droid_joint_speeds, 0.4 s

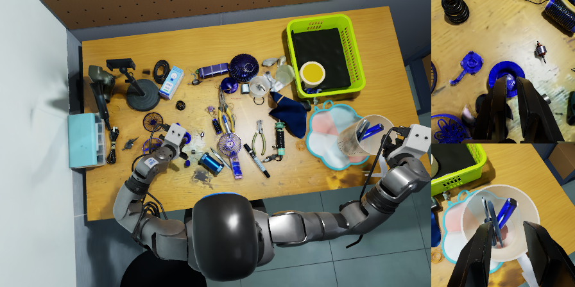R joints 0 -75 -62 9 15 85 49, 186 -485 237, 63 -35 -70, -44 -90 5, 29. L joints -37 55 -22 -20 -72 67 18, 294 109 56, 49 -37 -79, -57 -82 3, 9. Camera 120 17 941, 16 -2 -99, -13 -99 0

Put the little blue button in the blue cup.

[0.00, 0.00, 0.00, 0.00, 0.00, 0.00, 0.00, 0.64, 0.04, -0.02, -0.08, 0.06, 0.14, -0.12, -0.09, 1.00]
